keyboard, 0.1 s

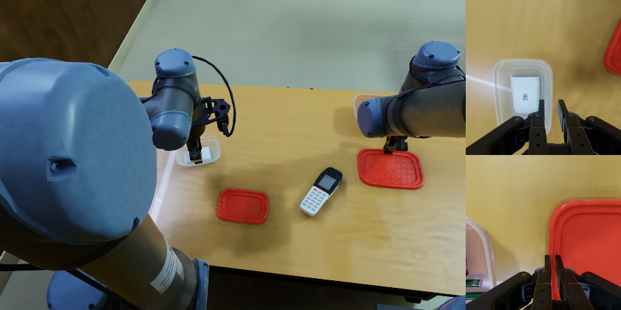R 380 742 545, 0 100 0, -14 0 -99, 8. L -141 704 515, 0 100 1, 18 1 -98, 20. Camera 760, -5 81 59, 100 7 0

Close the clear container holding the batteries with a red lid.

R> r10 w1 x8 L> x1
